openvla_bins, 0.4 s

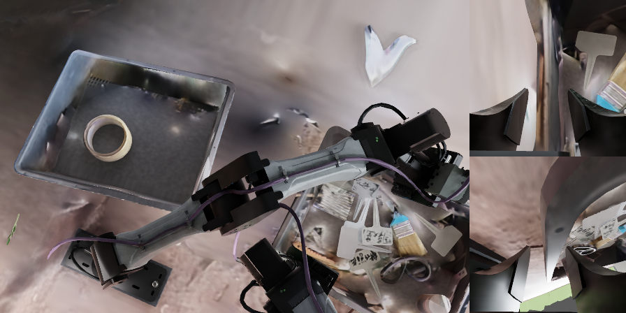R 170 253 985, 30 5 95, 47 -88 -10, 52. L 391 56 1018, 76 45 47, -49 87 -4, 57. Camera 1076, 0 -25 -97

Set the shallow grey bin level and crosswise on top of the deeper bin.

127 127 129 129 128 128 150 128 128 128 128 128 128 166
